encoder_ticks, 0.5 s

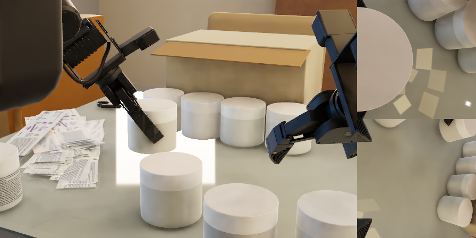R joints -19 -95 63 -131 -66 5 -10, 362 -255 118, 57 43 -70, 61 -79 0, 106. L joints -27 28 -36 -104 12 67 -29, 504 88 55, 38 -45 -81, -77 -64 0, 99. Camera -359 -398 397, 85 43 -30, 45 -89 0
1836,969,2761,562,1295,2101,1938,106,1737,2367,1633,865,2187,2809,1720,99

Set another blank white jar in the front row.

1888,853,2854,602,1387,1927,2047,106,1679,2306,1642,979,2175,2790,1737,59
